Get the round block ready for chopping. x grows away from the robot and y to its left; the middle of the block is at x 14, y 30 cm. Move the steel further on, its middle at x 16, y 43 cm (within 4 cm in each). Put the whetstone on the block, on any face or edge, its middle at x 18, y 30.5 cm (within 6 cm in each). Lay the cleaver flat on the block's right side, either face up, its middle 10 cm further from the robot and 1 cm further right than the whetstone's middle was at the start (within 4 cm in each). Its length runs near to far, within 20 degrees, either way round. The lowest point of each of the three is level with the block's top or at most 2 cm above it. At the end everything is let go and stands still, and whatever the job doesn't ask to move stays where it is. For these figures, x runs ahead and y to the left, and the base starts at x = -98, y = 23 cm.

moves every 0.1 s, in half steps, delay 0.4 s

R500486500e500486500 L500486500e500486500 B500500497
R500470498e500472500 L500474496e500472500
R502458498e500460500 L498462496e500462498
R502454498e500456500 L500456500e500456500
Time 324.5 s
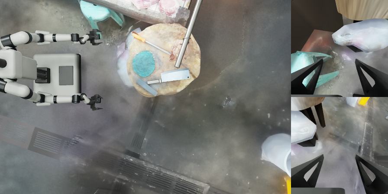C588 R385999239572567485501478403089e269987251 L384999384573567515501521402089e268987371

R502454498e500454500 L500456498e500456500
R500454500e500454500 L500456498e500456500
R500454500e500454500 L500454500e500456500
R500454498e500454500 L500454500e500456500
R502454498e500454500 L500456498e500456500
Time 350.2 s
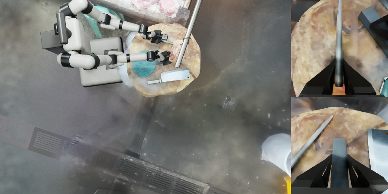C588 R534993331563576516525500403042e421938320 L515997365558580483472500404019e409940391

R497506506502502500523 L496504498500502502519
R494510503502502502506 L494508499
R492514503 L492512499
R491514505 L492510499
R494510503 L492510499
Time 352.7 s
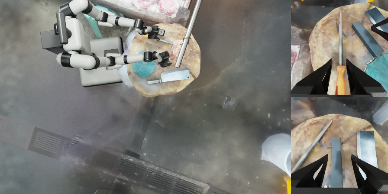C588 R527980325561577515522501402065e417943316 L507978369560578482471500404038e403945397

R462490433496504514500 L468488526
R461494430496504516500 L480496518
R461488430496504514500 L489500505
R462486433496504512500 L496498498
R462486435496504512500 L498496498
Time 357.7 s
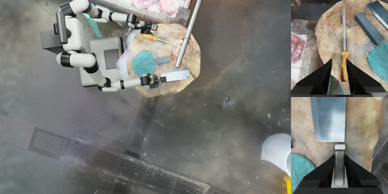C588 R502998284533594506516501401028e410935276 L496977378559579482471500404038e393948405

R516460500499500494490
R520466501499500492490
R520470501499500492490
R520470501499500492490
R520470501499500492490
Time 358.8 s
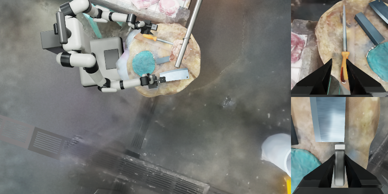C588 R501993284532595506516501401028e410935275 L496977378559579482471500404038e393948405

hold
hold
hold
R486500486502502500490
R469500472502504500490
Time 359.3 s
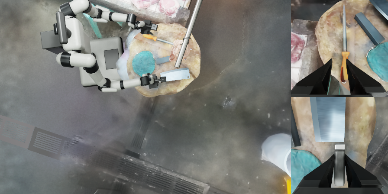C588 R502992284533594506516501401028e409935275 L496977378559579482471500404038e393948405

R452504451500506502490
R439512444497508506490
R435516445497508506490
R441514454499506504490
R458510468
R465510475499504504490
R468510480
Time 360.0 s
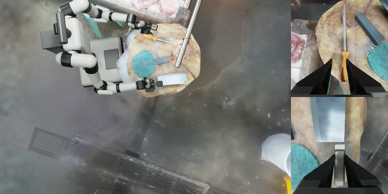C588 R495991276535594505511502401028e402937271 L496977378559579483471500404038e393948405

R470510482
R476512485501502504490
R487514494
R494514499
R494518501
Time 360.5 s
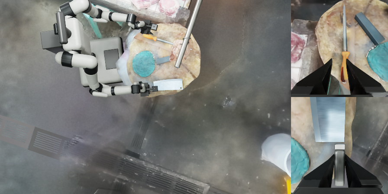C588 R486993268535594503507500400028e394940268 L496977378559579483471500404038e393948405

R492522499
R490524499
R492522497
R494514497500500502522
R492510497500500502522
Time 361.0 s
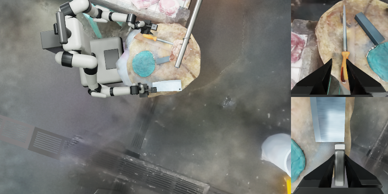C588 R485995266535594503506501400028e392940267 L496977378559579483471500404038e393948405

R492508497501500504520
R482516498501500508505
R480522499501500508500
R476524501501500508500
R482518500501500506500
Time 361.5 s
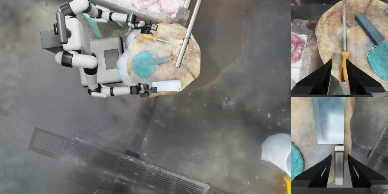C588 R486996266537593503506501400046e392940268 L496977378559579483471500404038e393948405

R486514500501500506500
R492508499
R496502499
hold
hold
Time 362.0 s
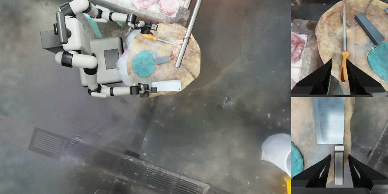C588 R486996266536593503506501400049e392940267 L496977378559579483471500404038e393948405

hold
R494478501
R488460500
R486430498
R480416495
R482424486500500488500
R484442480499500478500
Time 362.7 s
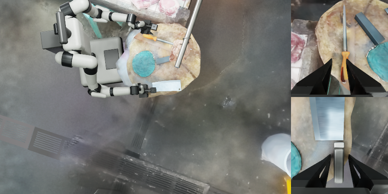C588 R483996266533594503506501400049e391940267 L496977378559579483471500404038e393948405

R486468480501500480500
R489480489502498484500
R499486496501498490500
R502490502e491492491
R505494507e497492492
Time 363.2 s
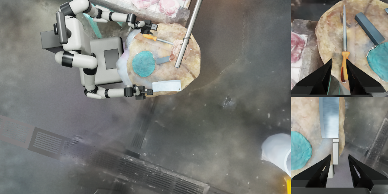C588 R479979261542591502505500400049e385941265 L496977378559579483471500404038e393948405

R504494499
hold
hold
hold
hold
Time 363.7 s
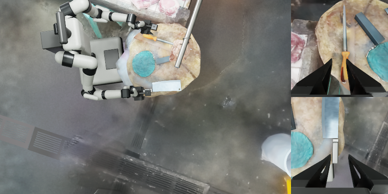C588 R478977261546588504507501400049e380940263 L496977378559579483471500404038e393948405

hold
hold
hold
hold
hold
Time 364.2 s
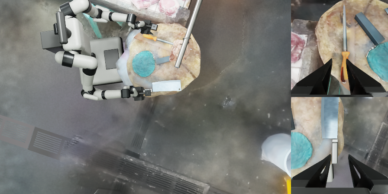C588 R479977261547588504506501400049e380940263 L496977378559579483471500404038e393948405

hold
hold
hold
hold
hold
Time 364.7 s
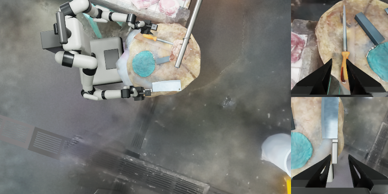C588 R479977261547588504506501400049e380940263 L496977378559579483471500404038e393948405

hold
hold
hold
hold
hold
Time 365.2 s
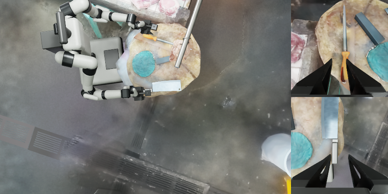C588 R479977261547588504506501400049e380940263 L496977378559579483471500404038e393948405

done
